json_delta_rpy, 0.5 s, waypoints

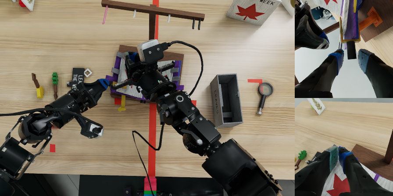R 389 60 150, 73 55 -40, 45 -83 -32, 0. L 319 119 130, 63 -64 -44, -6 52 -85, 22. Camera 132 7 822, 22 0 -98, 1 -100 0

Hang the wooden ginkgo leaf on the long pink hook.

{"right": {"position": {"x": -0.5, "y": 0.2, "z": -0.4}, "rotation": {"roll": -0.1, "pitch": 0.3, "yaw": -0.1}}, "left": {"position": {"x": -22.7, "y": 35.6, "z": 5.0}, "rotation": {"roll": -4.0, "pitch": 0.9, "yaw": 5.6}}}
